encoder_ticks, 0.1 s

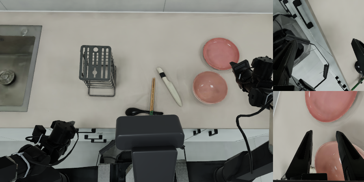R joints -12 92 -43 -16 11 54, 389 -375 140, 74 4 -68, -58 -48 -66, 30. L joints -35 67 -9 -2 19 -92, 164 280 79, 48 -3 -88, 79 -43 44, 77. Camera 28 32 939, 33 -2 -94, -3 -100 1
1915,3091,1564,1864,2173,2667,30,1652,2812,1944,2021,2259,996,77

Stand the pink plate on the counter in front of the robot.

1890,3232,1502,1865,2168,2754,30,1555,3004,1923,2012,2298,769,76
